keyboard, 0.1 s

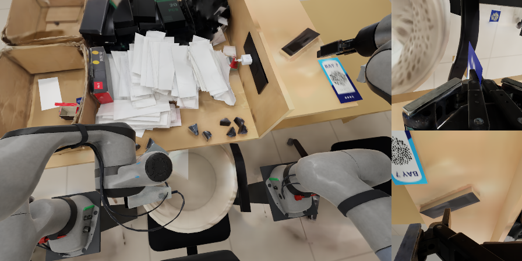R 449 457 431, -6 87 48, -99 2 -15, 88. L -197 762 94, -39 92 7, -90 -36 -24, 2. Camera 852, 4 94 34, 100 -5 0

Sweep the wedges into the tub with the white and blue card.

L> d12 w1 e1 l1 x2
